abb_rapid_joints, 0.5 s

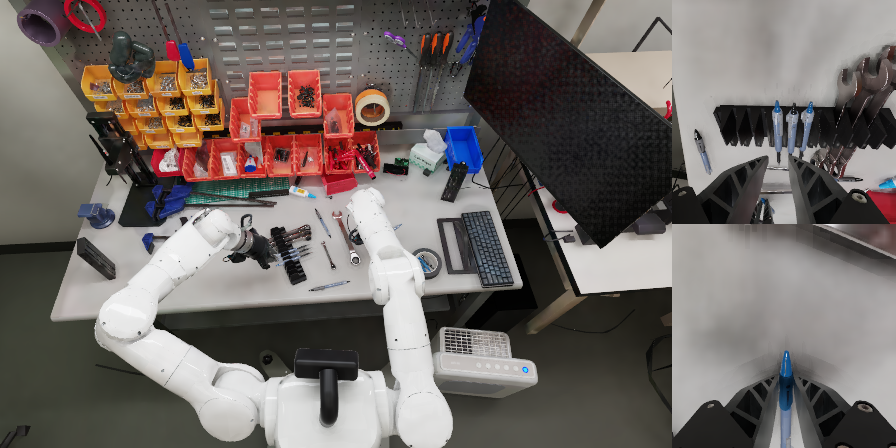R joints 26 -101 -85 -50 63 -17 57, 598 -137 14, 17 -20 -96, 76 65 0, 11. L joints -52 -36 63 -95 104 -27 46, 472 206 93, 23 -44 -87, 89 47 0, 16. Camera -103 -26 1216, 53 3 -85, 6 -100 0
T_ROB_R: MoveAbsJ [26.4,-101.4,-84.7,-50.4,62.6,-16.6,56.9], vmax, fine, tool0;
T_ROB_R: g_MoveTo 11.4;
T_ROB_L: MoveAbsJ [-52.2,-35.7,62.8,-94.8,103.8,-26.9,46.2], vmax, fine, tool0;
T_ROB_L: g_MoveTo 15.7;

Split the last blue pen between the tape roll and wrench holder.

T_ROB_R: MoveAbsJ [34.8,-99.9,-83.3,-52.1,59.6,-29.2,59.3], vmax, fine, tool0;
T_ROB_R: g_MoveTo 0.0;
T_ROB_L: g_MoveTo 14.6;
